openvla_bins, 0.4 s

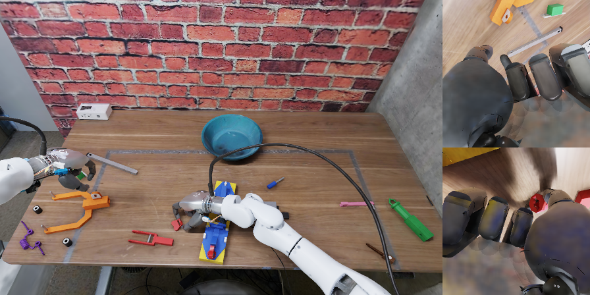R -138 260 939, -45 74 51, 46 68 -57, 24, tips -18 -139 246, -17 -173 247, -3 -137 150, 18 -140 143, 34 -151 127. L -400 106 821, 0 66 75, -8 -75 65, 16, tips -42 153 235, -42 175 234, -19 146 142, 0 150 131, 19 159 122. Camera 890, 0 -66 -75

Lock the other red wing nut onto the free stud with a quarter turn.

127 105 108 132 125 132 0 128 128 128 128 128 128 128 128 128 128 128 128 128 128 128 147 122 134 108 142 73 87 126 123 130 126 134 130 128 128 128 128 128 128 128 128 128
